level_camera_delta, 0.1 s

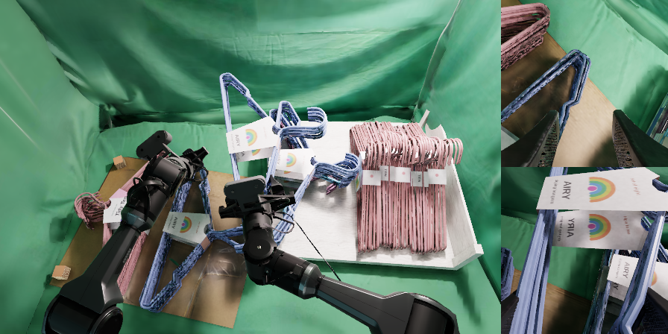R -42 649 370, -8 40 91, 98 -12 14, 78. L -213 660 438, -11 76 64, 81 -30 50, 39. Camera 910, -7 84 54, 100 8 0

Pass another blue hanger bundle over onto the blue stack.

R465509491505492488459 L494477504504491491501
